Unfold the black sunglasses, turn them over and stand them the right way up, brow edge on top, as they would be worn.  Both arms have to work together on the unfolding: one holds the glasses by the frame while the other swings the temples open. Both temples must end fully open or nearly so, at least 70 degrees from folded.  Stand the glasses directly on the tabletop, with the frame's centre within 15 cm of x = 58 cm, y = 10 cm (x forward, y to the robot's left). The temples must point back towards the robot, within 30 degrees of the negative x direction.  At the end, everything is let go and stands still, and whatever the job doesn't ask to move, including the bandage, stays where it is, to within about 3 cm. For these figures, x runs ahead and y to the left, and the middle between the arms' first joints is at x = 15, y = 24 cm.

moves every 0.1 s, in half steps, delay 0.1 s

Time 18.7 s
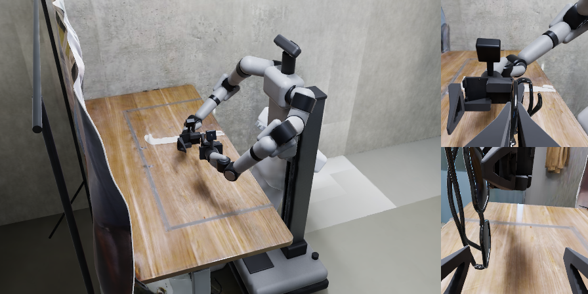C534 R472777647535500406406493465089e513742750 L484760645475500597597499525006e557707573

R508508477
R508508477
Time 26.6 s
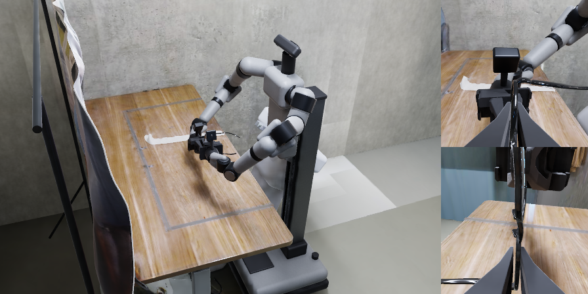C534 R483779644542501409409494458006e515743751 L484761645475500597597499525010e557707573

L500500500500500500519
hold
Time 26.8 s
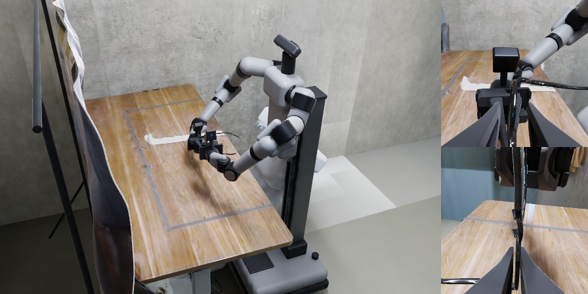C534 R483779644542501409409494458006e515743751 L484760644475500597597500525028e557706573

hold
hold
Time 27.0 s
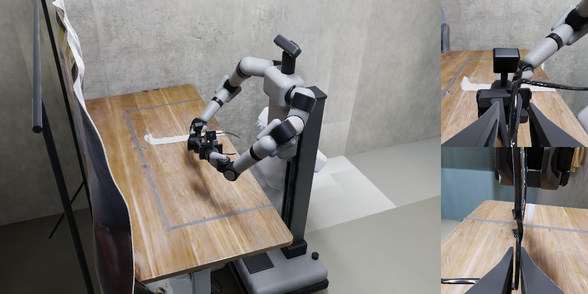C534 R483779644542501409409494458006e515743751 L484760644475500597597500525028e557706573

hold
L501500496500500500512
L503500492500500500512
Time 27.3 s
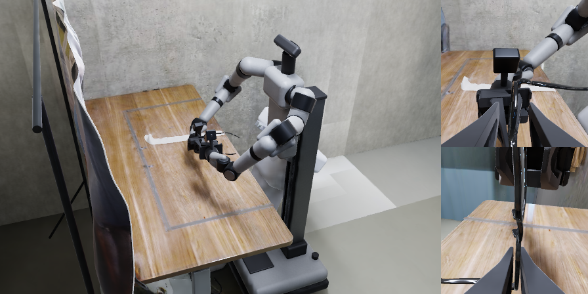C534 R483779644542501409409494458006e515743751 L484760644475500597597500525033e557706573

R499502502504500501494 L506498483500500500507e492478504
R496506505508500503494 L512498473e493472502
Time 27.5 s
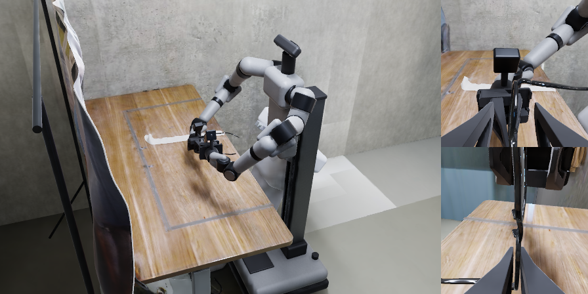C534 R483779644542501409409494458006e515743751 L484761642474500596596499526039e557705573

R498504506508498503494 L506494483
R493506508513500505494 L509490493
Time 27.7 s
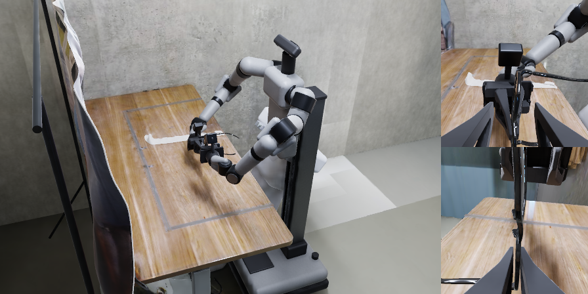C534 R482780645542504409409495458006e515742751 L484760639473500596596500527039e556704573

R491508512521500506494 L513494483
R491508514521500508494 L512494479e503484499
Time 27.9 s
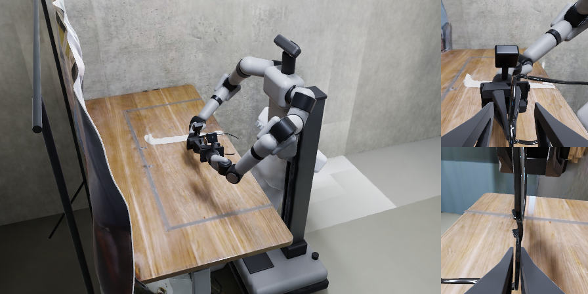C534 R481782647542511410409496458006e514739752 L485760638475500597597500525039e557703573

R489508513523500508494 L509492476e502480501
R489510513524500509494 L510488478
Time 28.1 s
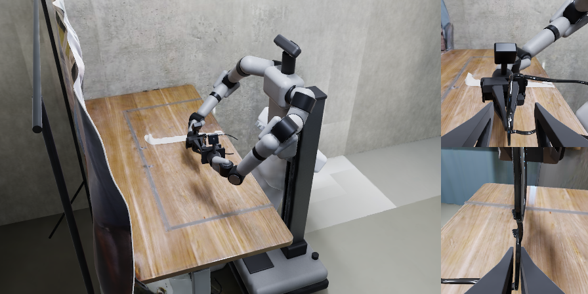C534 R480783648541519411409497458006e513736753 L486760635473500596596499527039e558702573

R490510516524498509494 L512488479
R486508516526500510494 L512488474
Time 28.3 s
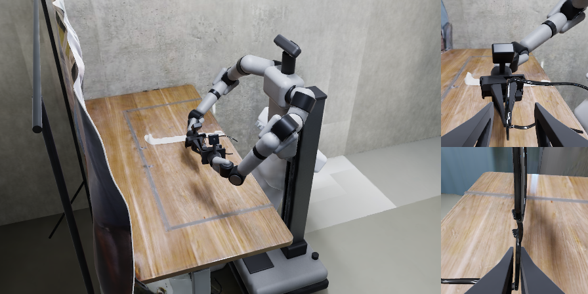C534 R479784650541528413410498457006e512733754 L487759633475501597597500525039e558700573

R487512517529500508494 L512490474
R489508513523500508494 L509490480e504484500
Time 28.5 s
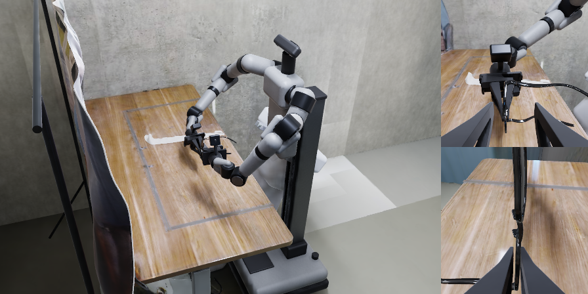C534 R478785651540535415410500457006e511730755 L488758631475500597597500525039e560700572

R486508516524500509494 L507492486e497482501
R487512519530498511494 L507492492
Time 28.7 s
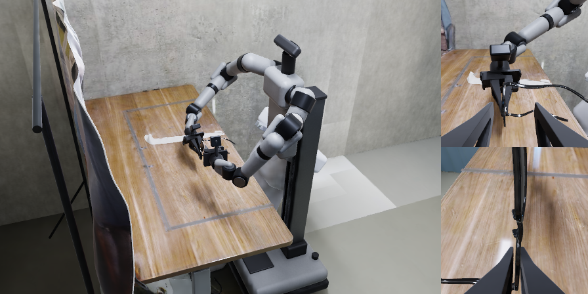C534 R476787653539545420410502457006e510726755 L489758628473500596596499527039e560699572

R489508513523498508494 L507494498
R487504512522500510494 L505498498
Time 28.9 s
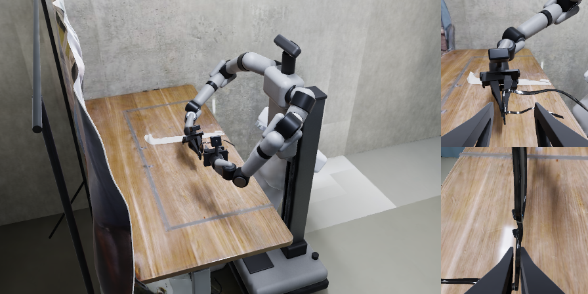C534 R475788654538552424410503457006e509724755 L489757628474500597597500526039e560698572

R489514517529500508494 L504498501
R489508513523500508494
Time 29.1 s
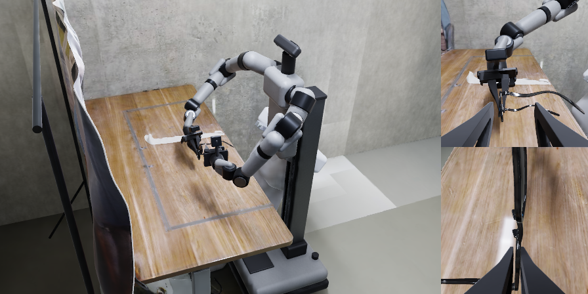C534 R474790657536562430410505457006e508722755 L489757628474501597597500526039e560698572

R485504512522500510494 Le492490505
R491510514528498510494 Le490490505
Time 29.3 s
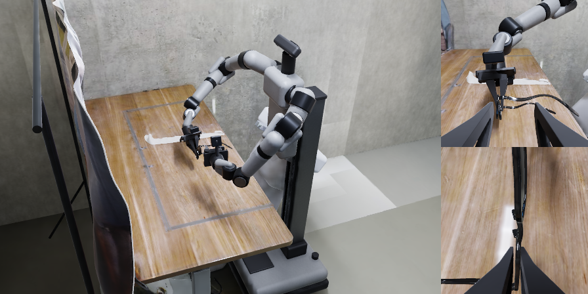C534 R472791658534568435409505458006e507720755 L489757627474500596596500526039e560697572

R492508510523498508494
R489502507521498508494
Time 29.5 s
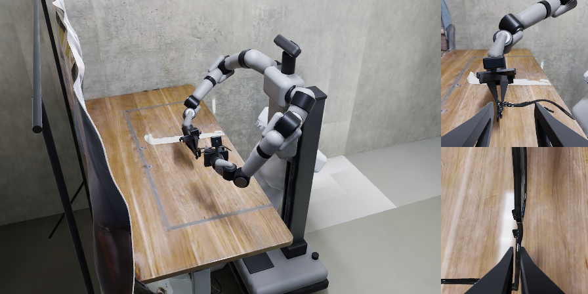C534 R470792661531575442409506460006e507718754 L489757627474500597597500526039e560697572

R491508512527498508494
R495506509521496508494
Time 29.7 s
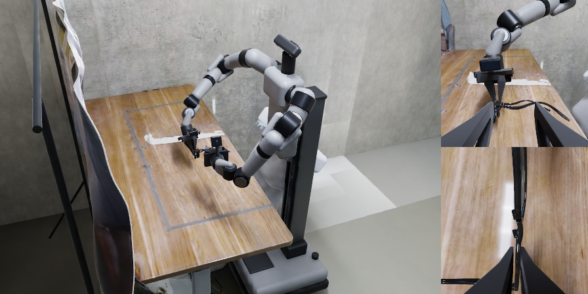C534 R469794663529581450408508461006e506717753 L489757628474500597597500526039e559697572

R492504505521496508494
R490510511527498508494
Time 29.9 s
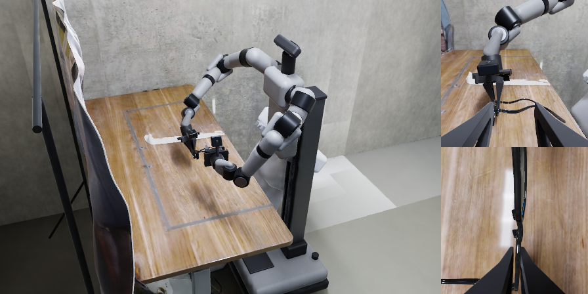C534 R467795664527585456409508460006e504716751 L489757628475500597597500525039e559697572

R493506506521498506494
R489504507523498508494
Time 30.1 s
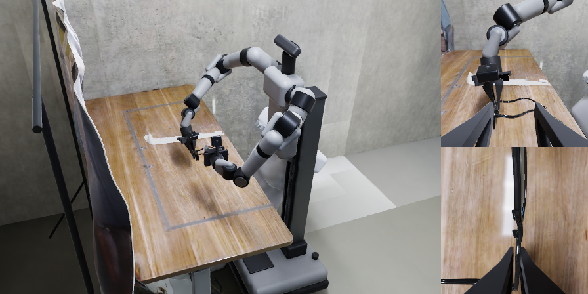C534 R467795664525589463409509460006e503715750 L489757628475500597597500525039e559697572

R486512516528500510494
R490510511523498506494
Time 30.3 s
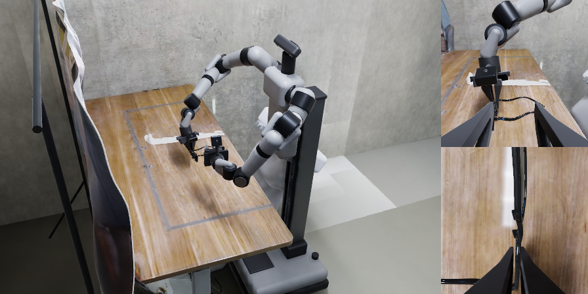C534 R465797667522594473408510462006e502715748 L489757628475500597597500525039e559697572

R491504507519498505494
R488506510521500508494
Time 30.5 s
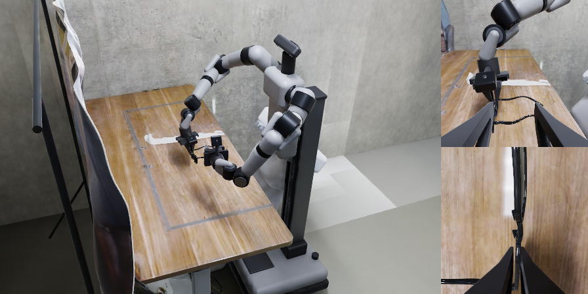C534 R465798668521595477408511462006e501714746 L489757628475500597597500525039e559697572

R490508511521498508494
R494504504515498506494
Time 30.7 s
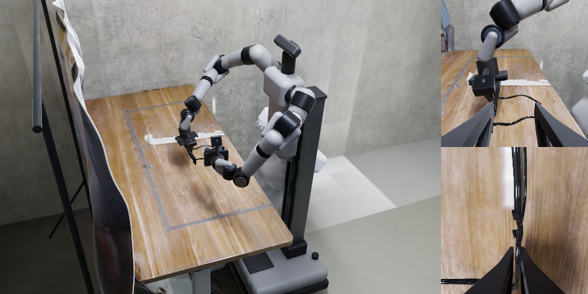C534 R463799670518597486408512463006e500714743 L489757628475500597597500525039e559697572

R494504504513500505494
R493506506513500505494
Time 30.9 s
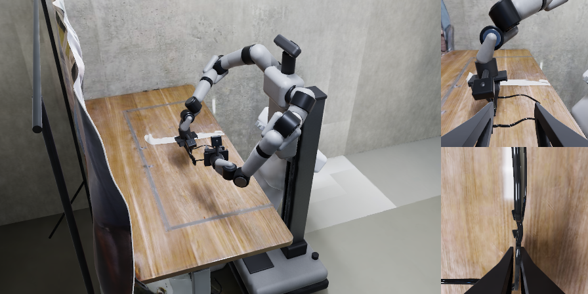C534 R463799670517598489408512463006e499713742 L489757628475500597597500525039e559697572

R493508506514498503494
R494506504514498503494
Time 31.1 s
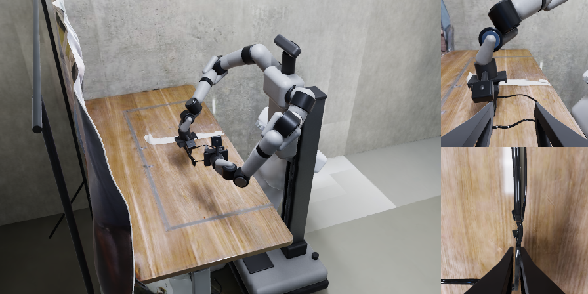C534 R462800671515599495408513464006e498713740 L489757628475500597597500525039e559697572

R495504502511500504494
R498502499506500502494e498506493
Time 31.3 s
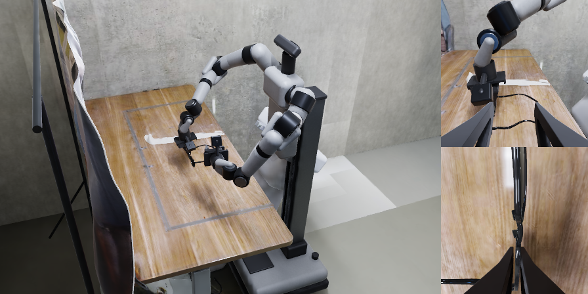C534 R461801672514599499407513465006e498713739 L489757628475500597597500525039e559697572

R499504502504498501494
R499506502504498501494
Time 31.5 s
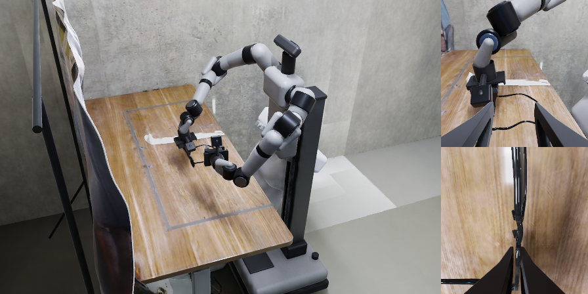C534 R460801673513599501407513464006e497714738 L489757628475500597597500525039e559697572

R500508500504500501494
R500508500504500501494
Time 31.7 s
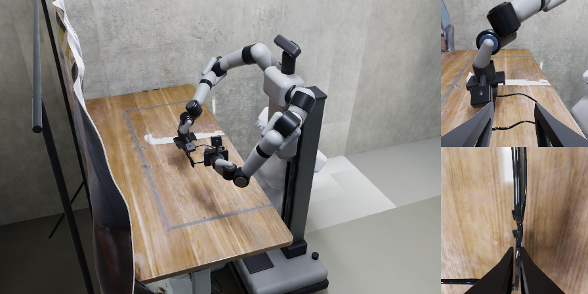C534 R460801672512599502407512465006e497714738 L489757628475500597597500525039e559697572

R502512501506500500494
R502514501
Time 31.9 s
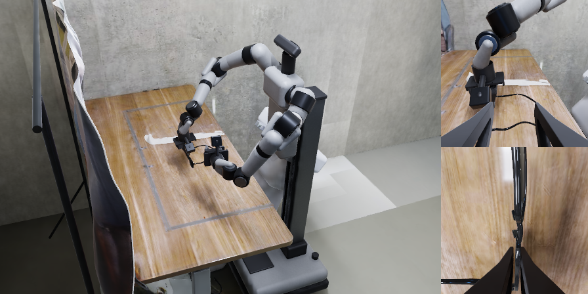C534 R460802673512599504407512465006e497714737 L489757628475500597597500525039e559697572

R503510499
R503508499
